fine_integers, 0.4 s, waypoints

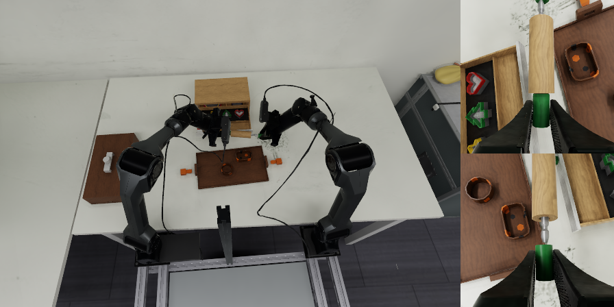R 371 -123 121, 13 51 -85, 99 -15 6, 16. L 395 21 118, 20 -55 -81, -93 15 -33, 17. Camera -171 18 954, 49 -1 -87, -5 -100 -1
37132,-12311,12102,-20799,-18160,-6474,1636,39490,2122,11818,17324,-22325,8644,1674

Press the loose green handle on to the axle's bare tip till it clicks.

37293,-12101,12162,-20940,-18153,-6433,0,39493,2126,11822,17328,-22311,8622,104
